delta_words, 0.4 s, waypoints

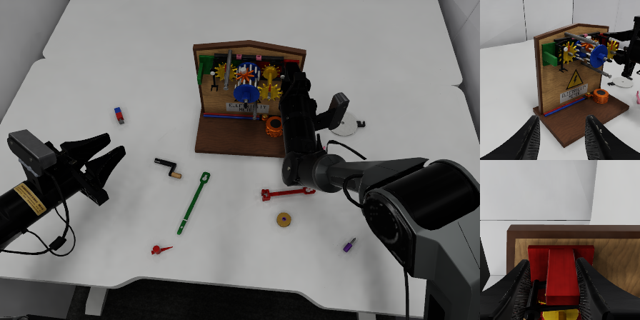R 104 514 497, -3 -2 100, -1 100 1, 32. L -216 481 304, 62 17 76, 77 -1 -63, 32. Camera 702, 0 87 50, 100 0 0

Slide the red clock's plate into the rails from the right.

R right 2 down 4 near 2 tipnear 1 open 1 L right 0 open 1
